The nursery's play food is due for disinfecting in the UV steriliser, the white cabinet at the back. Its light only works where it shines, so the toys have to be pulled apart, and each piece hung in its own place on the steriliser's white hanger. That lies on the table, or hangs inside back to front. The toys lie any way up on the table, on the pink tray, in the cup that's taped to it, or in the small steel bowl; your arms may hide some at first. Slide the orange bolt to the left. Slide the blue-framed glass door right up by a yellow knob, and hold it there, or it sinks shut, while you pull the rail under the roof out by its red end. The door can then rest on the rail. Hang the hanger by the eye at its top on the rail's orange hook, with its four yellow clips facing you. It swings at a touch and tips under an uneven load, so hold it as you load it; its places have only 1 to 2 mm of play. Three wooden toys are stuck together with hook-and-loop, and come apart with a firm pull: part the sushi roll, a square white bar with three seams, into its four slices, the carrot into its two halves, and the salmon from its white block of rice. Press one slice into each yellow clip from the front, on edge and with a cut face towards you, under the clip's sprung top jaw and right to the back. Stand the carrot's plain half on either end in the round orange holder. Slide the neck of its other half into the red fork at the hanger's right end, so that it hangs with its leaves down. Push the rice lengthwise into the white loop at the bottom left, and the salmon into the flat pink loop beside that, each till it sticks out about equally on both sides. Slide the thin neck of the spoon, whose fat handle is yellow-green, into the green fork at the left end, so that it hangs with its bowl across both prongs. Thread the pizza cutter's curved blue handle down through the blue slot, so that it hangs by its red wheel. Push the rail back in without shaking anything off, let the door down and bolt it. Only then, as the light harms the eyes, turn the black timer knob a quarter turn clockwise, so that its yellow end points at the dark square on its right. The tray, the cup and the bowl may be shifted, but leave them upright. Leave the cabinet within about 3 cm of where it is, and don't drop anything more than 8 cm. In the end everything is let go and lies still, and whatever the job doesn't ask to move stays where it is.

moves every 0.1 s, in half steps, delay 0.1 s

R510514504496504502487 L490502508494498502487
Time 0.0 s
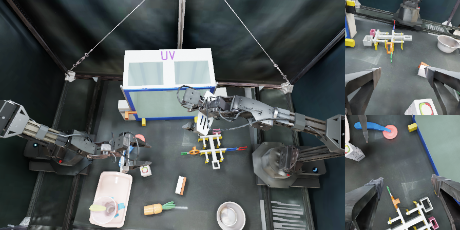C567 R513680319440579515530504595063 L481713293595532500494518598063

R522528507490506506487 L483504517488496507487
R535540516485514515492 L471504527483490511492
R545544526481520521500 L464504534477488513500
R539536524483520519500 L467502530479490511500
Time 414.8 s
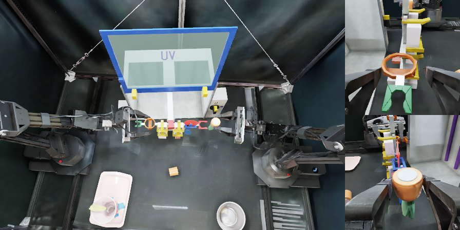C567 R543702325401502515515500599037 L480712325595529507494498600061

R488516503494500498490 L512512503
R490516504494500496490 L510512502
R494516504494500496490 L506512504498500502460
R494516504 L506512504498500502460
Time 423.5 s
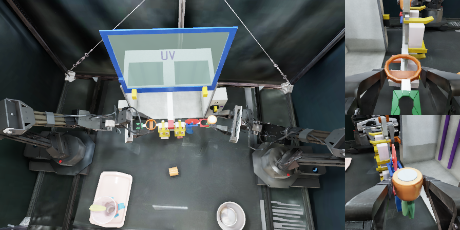C567 R539700327403505524524499597037 L482713325595529507494498600045

R478504501
R480504505500506500490
R480502505502506500490
R480504503
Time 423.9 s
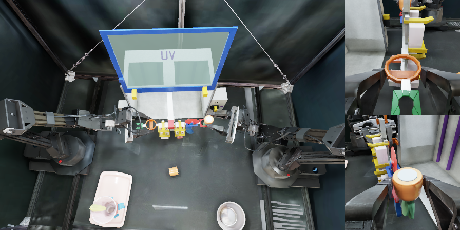C567 R536700327404505527527498596037 L482713325595529507494498600045

R484504503
R488508503500504498490
R488510503500506498490
R490514502
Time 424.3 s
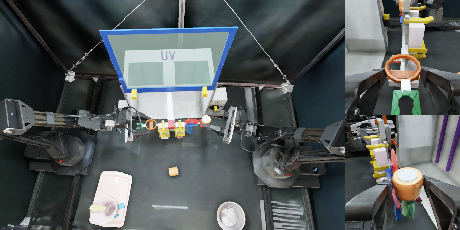C567 R533701327404505529529498596037 L482713325595529507494498600045

R492514502
R498512504498502498490
R500510502
R500510502
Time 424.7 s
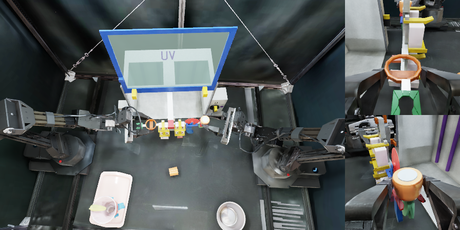C567 R533701327405504529529498596037 L482713325595529507493499600045

R500510502
R500510502
R500510502
R500510502
R500510502
R500510502
R500508502
R500508500
R500508502
R500508500
R500508500500500498517 L498500500500502500518
R500508500500500498517 L498500500500502500518
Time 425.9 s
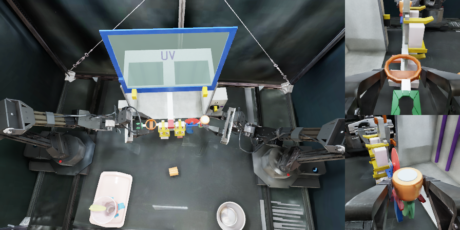C567 R532701327405505530530498596037 L482713325595529507493499600046

R500508502500502498515 L498502498500502500516
R500504502 L500494498
R504504498 L500490498
R506504496 L500484498
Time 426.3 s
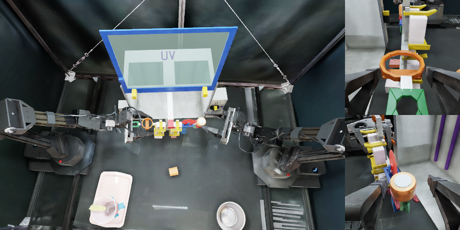C567 R532702328405505531530498595052 L481715326595532506494498600061

R527504489 L488468495
R547502482 L478450493502500498500
R557502479502502492500 L479440479504498502500
R557506479501504486500 L484440465506496508500
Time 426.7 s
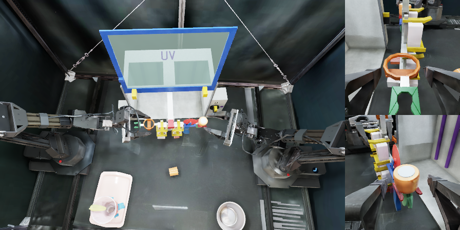C567 R538702325405506530530497595052 L478710325594533508492498600061

R543512478503506476510 L501448442503498516500
R531516478503508470510 L517450431497500520500
R517512473498506468506 L528462427491502526500
R509508470496502468500 L534468426489502531500
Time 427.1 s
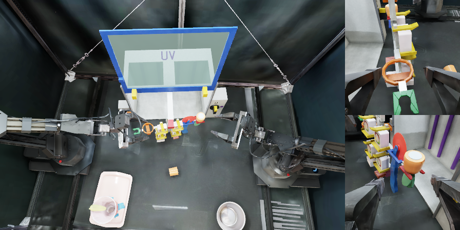C567 R544704322408521534533490594061 L478706315587548509490498600062

R500494468494498468500 L541478428488502535500
R498488466490498468500 L543488430488500537500
R496484458488494467500 L545496436488500539500
R494482452484492467500 L545504440488500539500
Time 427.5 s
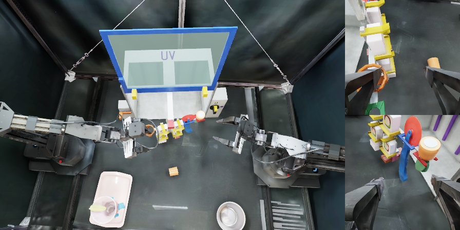C567 R545703316414540532529488595061 L483706305572569506489503599062

R493482446482488465500 L547510438488502537500
R495482444480488463500 L547516442490500537500
R497482442478488463500 L550522448490500537500
R499482442480486461500 L550526450490500537500
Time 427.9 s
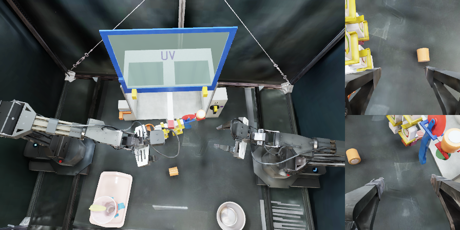C567 R544701306424562521521492598061 L489713295550587501486507599062

R503486446482486461500 L550534454490500537500
R506486450484488463500 L550540456490502535500
R502490466489490477500 L538520466493502520500
R501492476493492484500 L537524470493502518500
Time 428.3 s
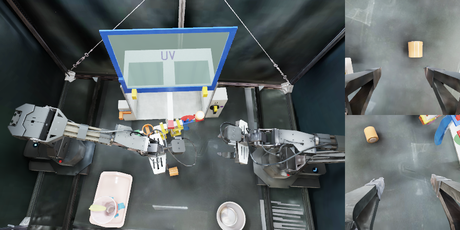C567 R546699298438578509513498599061 L495723289527596496483509598062

R499492486495496488500 L541532470493502520500
R499494488495496488500 L539530474493502518500
R496494490498496494500 L535526478495500516500
R494494494 L533520482494500510500
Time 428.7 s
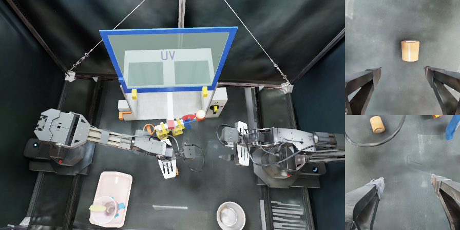C567 R547699296443582506511500599061 L499732285511599492482510598062

R494494498 L531518484496500508500
R494496500 L529510489496500504500
R494494500 L528502491496502502500
R494496500 L526496493498502500500
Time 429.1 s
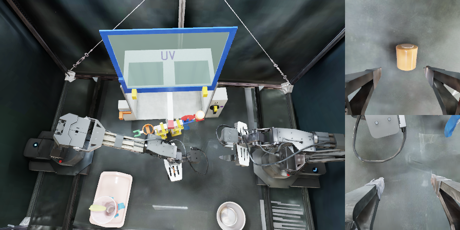C567 R547699296443582506511500599061 L501739283502600490480510598062

R494496500 L524492495498500498500
R494496500 L524488497498500496500
R494496500 L524488499498500496500
R494496500 L524488501498500496500
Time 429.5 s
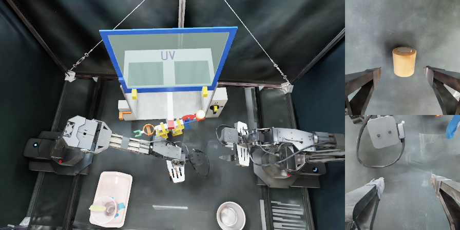C567 R547699296443582506510500599061 L502742282497599489480510597062

R494496500 L522488499498500496500
R494496500 L522482499498500494500
R494496500 L520478501500500492500
R494496500 L520474503500500490500
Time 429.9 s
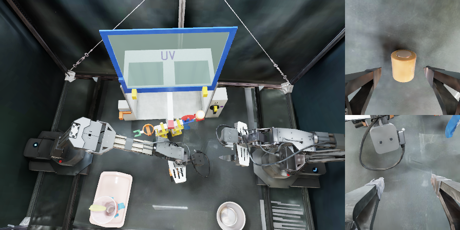C567 R547699296443582506510500599061 L502744281494599488480510597062

R494496500 L520472501500500490500
R494496500 L520472503500500490500
R494496500 L518472501500500490500
R494496500 L518474503500500490500
R494496500 L518474503500500490500
R496496500 L518474503500500490500
L518474503500500490500
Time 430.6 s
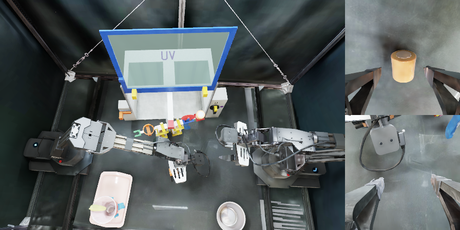C567 R546699296443582506510500599061 L502744281495599488480510597062

L518474503500500490500
L518474503500500490500
L518474501500500490500
L518474501500500490500
L516472503500500490500
L514474501500500492500
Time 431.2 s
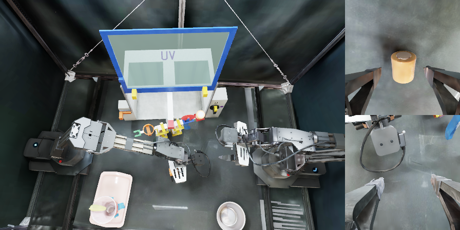C567 R546698296443582506510500599061 L503744281495599488480511597062

L514474501500500492500
L516472503500500492500
L516472501500500492500
L514474501500500492500
L514476501500500492500
L514476501500500492500
L514476501500500492500
L514476501500500492500
L512476501500500492500
L514476501500500492500
L512476501500500492500
L514476501500500492500
L512476501500500492500
L514476501500500492500
L512476501500500492500
L512476501500500492500
L516484501502502490500
L518488501501502488500
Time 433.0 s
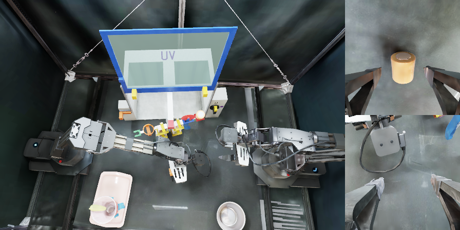C567 R546698296443582506510500599061 L503744281496599488480511597062

L518488499501502488500
L514492499503502488500
L514496499503504488500
L514498495503504488500
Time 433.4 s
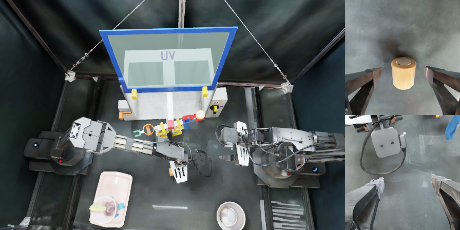C567 R546698296443582506510500599061 L505745282500599490480510597062

L514494495502504490500
L510492494502504492500
L508492496502502494500
L506490496
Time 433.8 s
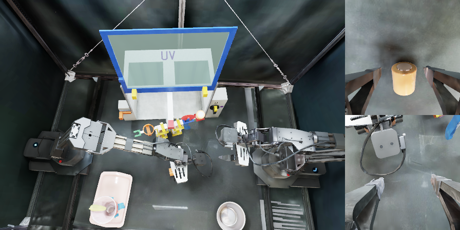C567 R546698296443582506510500599061 L507746282503599490481510598062

L504490494
L504490492
L504488494
L506488496
L506488496
L506488494
L506488496
L504488496
L506488494
L504488496
L506488496
L504488496
L504488496
L506488498
L504488496
L506488496
L504488498
L504488496
L506488496
L504488496
L506488496
L504488496
L504488496
L506488498
L504490498
L502494494
L500494494
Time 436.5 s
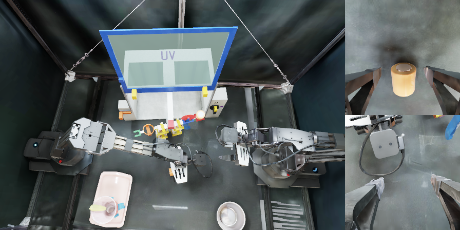C567 R546698296443582506510500599061 L506747282504600491482510598062

L500494494
L500492496
L502490496
L504488496
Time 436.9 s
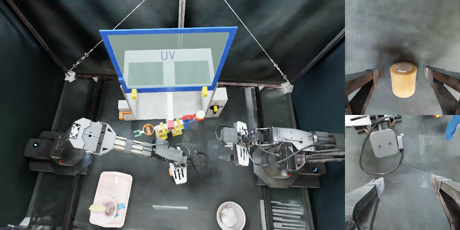C567 R546698296443582506510500599061 L506748282503600491482510598062

L506486496
L504486496
L504486496
L504486496
L504486498
L504486496
L504486496
L504488498
L504486500
L506486500
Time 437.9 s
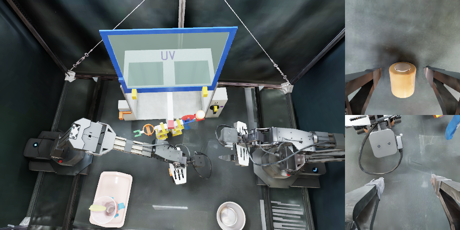C567 R546698296443582506510500600061 L506748281503600491482510598062

L504486500
L506484500
L504486500
L506486498
L504486498
L504486500
L504486500
L504486500
L504486500
L504486500
L504488498
L504492498
L502496498
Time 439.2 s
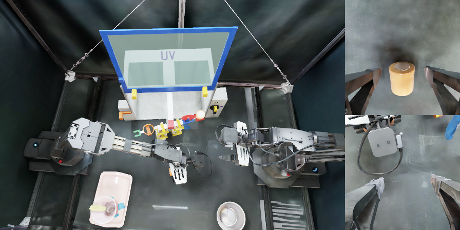C567 R546698296443582506510500600061 L506746281505599491483510598062

hold
L502496498
L500498500500500500460
L500498500500500500460
L502496500500500500460
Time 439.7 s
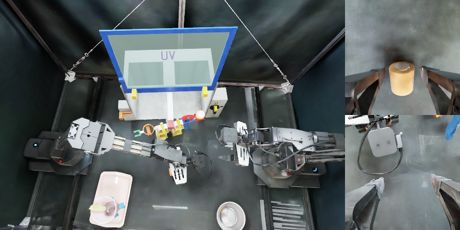C567 R546698296443582506510500600061 L506746281505599491482510598037

L500498500500500500464
L502498500500500500464
L500498498500500500464
hold
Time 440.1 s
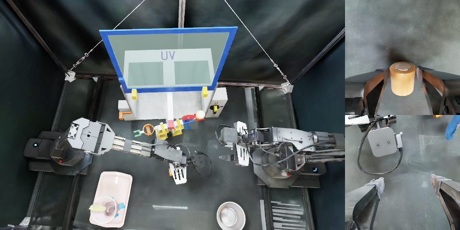C567 R546698296443582506510500600061 L506746281505599491482510598037

hold
L500488500
L500480500
R498498500500502500500 L498454502500502494490
R494496502500504498500 L498434504501502488490
R478486509502514496500 L488424511505504476490
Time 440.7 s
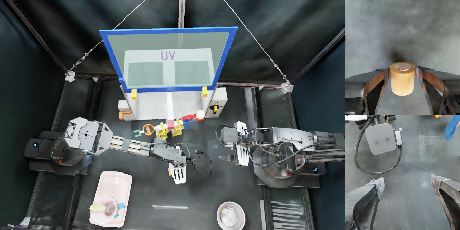C567 R546698296443582506511500599061 L506740282507599491483510598037

R465476516502526492500 L479426515508504468490
R449472518506534492500 L475428517508504460490
R441470519510538492500 L473430519508506456490
R437474517514540493500 L473432523506506454490
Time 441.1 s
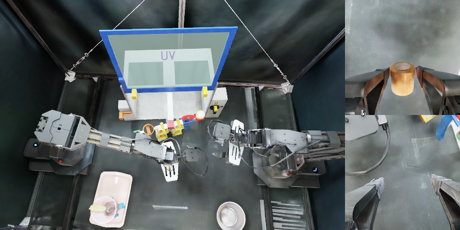C567 R538694298449584518531498595061 L502726284530595495488509599037

R437478517516540497500 L473434523506506454490
R435484517518540501500 L473438525504506456490
R437486515518540503500 L473438523504506456490
R437490513520540507500 L471442525504506456490
